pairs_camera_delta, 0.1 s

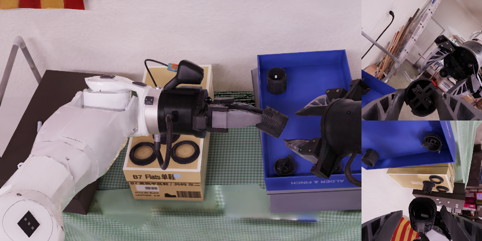R 169 6 835, -51 0 86, -46 84 -28, 53. L 127 -2 862, 98 6 -20, -21 20 -96, 36. Camera 957, -14 -61 -78

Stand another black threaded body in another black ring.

R: position x=+16 y=+0 z=-17 rotation rx=-1.0 ry=+1.4 rz=-2.3 grip=-6 | L: position x=-26 y=+1 z=+12 rotation rx=+2.2 ry=-4.8 rz=+0.8 grip=-11
